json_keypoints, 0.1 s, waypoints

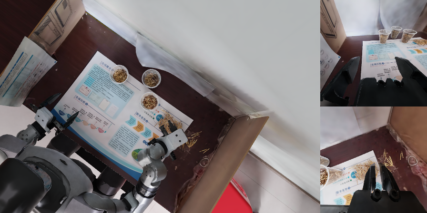R 312 -219 73, 62 -21 -76, -36 -93 -3, 9. L 165 142 76, 94 -14 -30, -15 -99 -1, 81. Camera 288 -172 1187, 5 5 -100, 61 -80 -1
{"right": {"points": [237.4, -193.8, 163.4, 317.1, -205.3, 73.2, 306.8, -232.5, 72.3]}, "left": {"points": [52.4, 159.4, 112.9, 157.7, 92.3, 75.9, 173.1, 192.6, 77.0]}}

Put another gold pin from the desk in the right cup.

{"right": {"points": [237.4, -231.7, 146.3, 313.8, -247.6, 54.0, 300.9, -274.9, 52.9]}, "left": {"points": [52.3, 159.4, 112.9, 157.7, 92.4, 75.8, 173.0, 192.6, 77.0]}}
